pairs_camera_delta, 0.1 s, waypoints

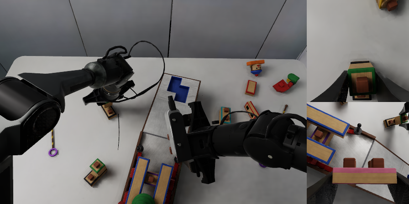R 64 94 519, -48 18 86, -15 -98 12, 63. L -156 -8 753, -30 33 90, 83 -36 42, 31. Camera 665, 0 -58 -81

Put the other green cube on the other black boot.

R: position x=+0 y=+0 z=+0 rotation rx=+0.0 ry=-0.2 rz=+0.2 grip=-14 | L: position x=-1 y=+8 z=+6 rotation rx=-0.1 ry=+0.3 rz=-0.5 grip=-13
